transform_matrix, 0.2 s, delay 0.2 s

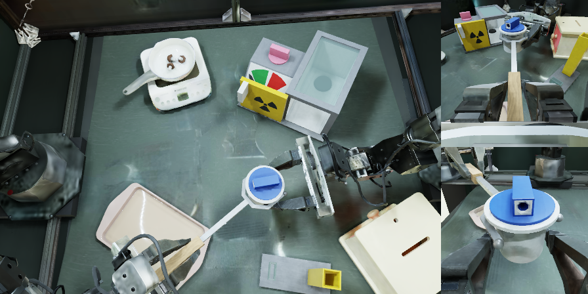R -74 -40 117, -17 98 -9, 98 17 -1, 53. L -181 99 147, 55 -72 -43, -80 -60 -2, 18. Camera -222 9 732, 36 5 -93, -3 -100 -7
right matrix: -0.007 0.985 -0.173 -0.074 0.094 0.173 0.980 -0.040 0.996 -0.009 -0.094 0.117; gripper: 0.053
left matrix: 0.245 -0.800 0.547 -0.181 -0.357 -0.599 -0.717 0.099 0.901 -0.020 -0.433 0.147; gripper: 0.018

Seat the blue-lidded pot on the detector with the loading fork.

right matrix: -0.006 0.985 -0.173 -0.074 0.094 0.173 0.980 -0.040 0.996 -0.011 -0.093 0.117; gripper: 0.042
left matrix: 0.243 -0.802 0.545 -0.177 -0.359 -0.596 -0.718 0.099 0.901 -0.021 -0.433 0.149; gripper: 0.004
